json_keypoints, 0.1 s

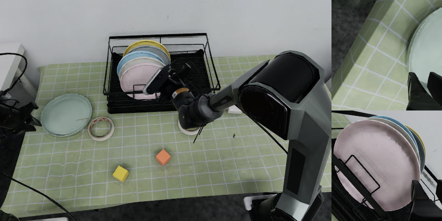R 427 -75 184, 92 23 -32, 38 -66 64, 22. L 342 370 69, 23 -23 -95, 52 -79 32, 18. Camera -30 -23 702, 52 -6 -85, -10 -99 1
{"right": {"points": [316.7, -102.0, 221.7, 419.2, -61.0, 170.2, 435.3, -88.6, 197.1]}, "left": {"points": [314.5, 397.6, 182.8, 351.3, 354.7, 75.4, 331.9, 384.6, 63.3]}}

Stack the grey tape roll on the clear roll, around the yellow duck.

{"right": {"points": [303.0, -96.0, 229.7, 391.2, -37.9, 169.0, 413.9, -68.8, 187.0]}, "left": {"points": [266.3, 364.9, 229.4, 311.5, 327.0, 122.5, 296.8, 367.5, 111.2]}}
